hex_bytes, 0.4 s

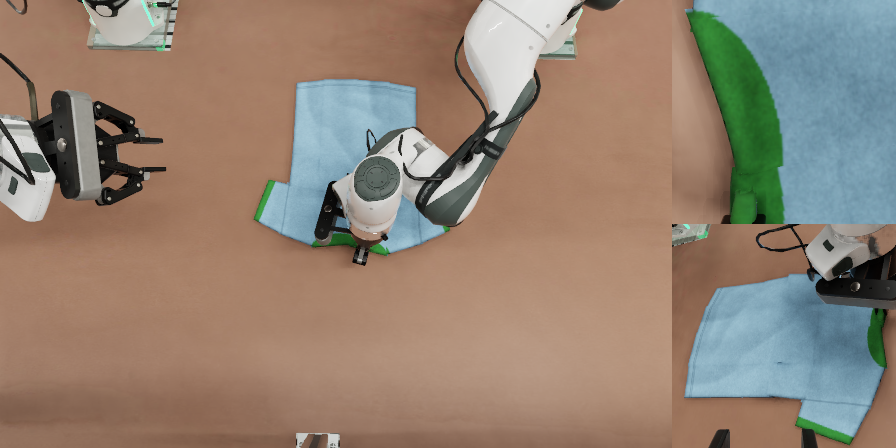R -266 650 324, 59 73 34, 9 37 -93, 39. L 62 1017 294, -1 100 0, 27 0 96, 12. Camera 1040, 0 95 32, 100 0 0

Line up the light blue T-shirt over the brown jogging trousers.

80080080080080080090E7E87937F6800800800FF9
